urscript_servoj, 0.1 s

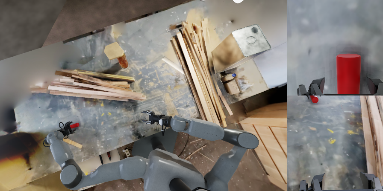R joints 36 73 -70 111 74 -28 -14, 277 282 236, -11 76 -64, 93 32 21, 58. L joints -20 29 88 -54 -8 -29 40, -11 876 20, 22 17 -96, -75 -60 -28, 69. Camera 278 267 1185, 17 6 -98, 31 -95 0
servoj([0.6370, 1.2721, -1.2195, 1.9292, 1.2981, -0.4898, -0.2422]) # right
rq_move(90) # right
servoj([-0.3508, 0.4986, 1.5374, -0.9477, -0.1461, -0.5133, 0.7055]) # left
rq_move(57) # left

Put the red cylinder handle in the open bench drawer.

rq_move(89) # right
servoj([-0.3508, 0.4989, 1.5383, -0.9470, -0.1474, -0.5128, 0.7037]) # left
rq_move(54) # left
